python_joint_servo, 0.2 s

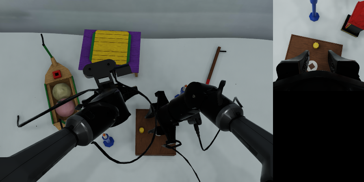R joints 24 120 -79 36 49 80, 326 -19 104, -8 47 -88, 97 24 4, 38. L joints -38 115 -76 36 44 -80, 399 107 152, 47 15 -87, -33 95 -1, 24. Camera 163 18 791, 36 2 -93, 6 -100 0
right.servo_j([0.412, 2.103, -1.373, 0.626, 0.851, 1.403])
right.gripper.move(0.038)
left.servo_j([-0.659, 2.014, -1.329, 0.631, 0.774, -1.400])
left.gripper.move(0.024)

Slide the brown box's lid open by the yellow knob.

right.servo_j([0.422, 2.128, -1.370, 0.656, 0.848, 1.410])
right.gripper.move(0.036)
left.gripper.move(0.026)
